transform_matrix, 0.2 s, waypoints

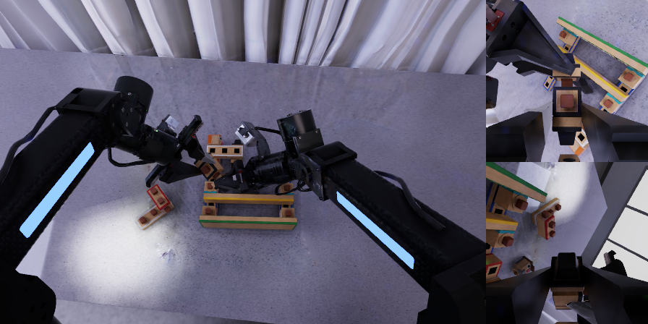R 352 48 180, -4 89 -46, -43 40 81, 31. L 381 86 193, 0 -67 -74, -48 65 -59, 31. Camera 150 -6 709, 42 3 -91, 2 -100 -2
right matrix: -0.902 -0.429 -0.040 0.352 -0.229 0.398 0.888 0.048 -0.365 0.810 -0.458 0.180; gripper: 0.031
left matrix: -0.875 -0.484 -0.005 0.381 -0.356 0.651 -0.671 0.086 0.328 -0.585 -0.742 0.193; gripper: 0.031

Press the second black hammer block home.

right matrix: -0.903 -0.428 -0.044 0.353 -0.231 0.395 0.889 0.050 -0.363 0.813 -0.455 0.180; gripper: 0.017
left gripper: 0.017
